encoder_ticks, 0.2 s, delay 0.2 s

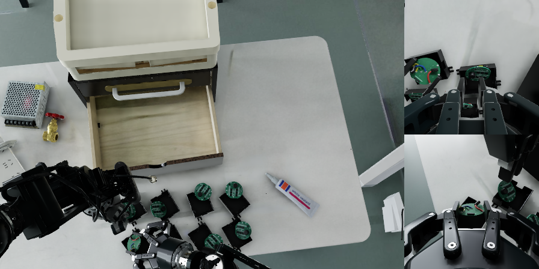R joints 14 9 34 73 8 -23 -11, 270 129 35, 31 74 -60, 92 -39 -1, 43. L joints -88 12 42 -69 92 -26 -26, 347 153 68, -4 -13 -99, 95 32 -8, 22. Camera 193 -29 1048, 32 -3 -95, -10 -100 0
2208,2154,2430,2880,2134,1786,1919,43,1043,2184,2521,1269,3098,1748,1747,22

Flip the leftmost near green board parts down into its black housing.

2212,2153,2426,2880,2139,1784,1917,32,1043,2184,2521,1269,3098,1748,1747,23
